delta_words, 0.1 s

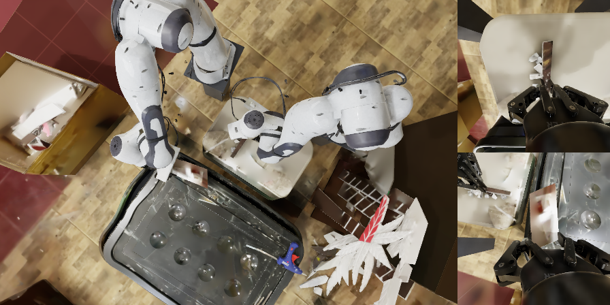R -218 1319 46, 45 88 -17, -37 0 -93, 66. L 81 1407 197, -1 100 -1, 83 0 -55, 16. Camera 1396, 0 100 8, 100 0 0

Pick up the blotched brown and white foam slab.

R left 4 down 2 away 32 ccw 16 close 40 L left 32 down 2 away 21 tipaway 0 close 16
